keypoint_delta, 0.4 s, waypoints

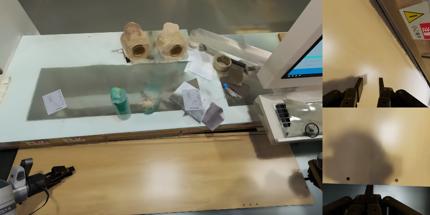R 720 873 128, -5 100 3, -9 -3 100, 0. L -397 850 153, 59 66 47, 51 -75 41, 31. Camera 893, 2 86 51, 100 -3 0

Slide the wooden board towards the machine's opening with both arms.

R492501498496501497496501497 L500500500501497501497504497
